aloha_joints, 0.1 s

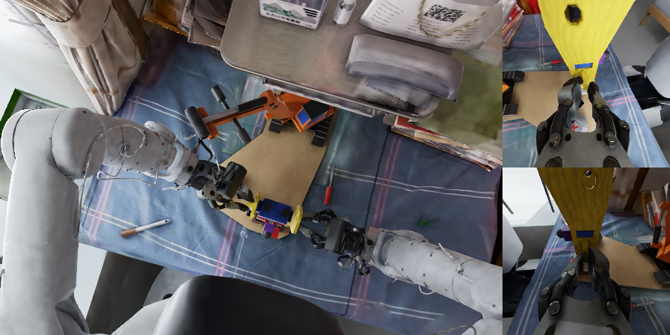R joints 1 -53 -68 -88 -34 -7 -63, 296 -79 138, 6 99 -12, 100 -6 0, 8. L joints -13 -75 76 -87 25 -14 57, 301 43 142, -20 -89 -41, -98 19 4, 8. Camera 218 8 1192, 16 4 -99, 27 -96 0
[-0.220, -1.312, 1.325, -1.515, 0.443, -0.239, 0.991, 0.07, 0.022, -0.924, -1.185, -1.541, -0.591, -0.126, -1.097, 0.07]

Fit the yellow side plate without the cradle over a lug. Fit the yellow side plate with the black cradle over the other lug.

[-0.220, -1.312, 1.325, -1.515, 0.443, -0.239, 0.990, 0.00, 0.021, -0.929, -1.181, -1.547, -0.585, -0.122, -1.087, 0.00]
